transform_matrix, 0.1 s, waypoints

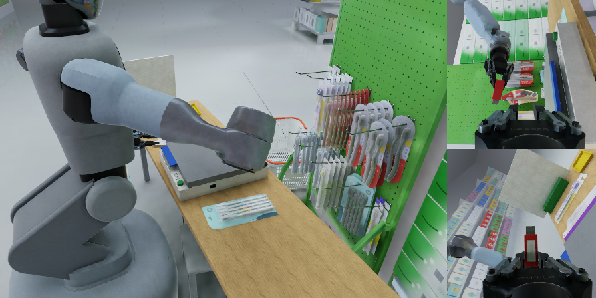R 298 82 647, -32 93 -19, 43 -4 -90, 22. L 217 173 570, 74 -66 10, 12 -1 -99, 25. Camera -36 -909 1229, 38 75 -54, 89 -45 0
right matrix: 0.842 0.431 -0.324 0.298 0.375 -0.036 0.926 0.082 0.388 -0.901 -0.192 0.647; gripper: 0.022
left matrix: -0.658 0.118 0.744 0.217 -0.750 -0.015 -0.661 0.173 -0.067 -0.993 0.098 0.570; gripper: 0.025

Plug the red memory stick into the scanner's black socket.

right matrix: 0.701 0.601 -0.384 0.296 0.566 -0.142 0.812 -0.018 0.433 -0.787 -0.440 0.615; gripper: 0.000
left matrix: -0.673 -0.121 0.730 0.183 -0.736 0.007 -0.677 0.178 0.077 -0.993 -0.094 0.530; gripper: 0.022
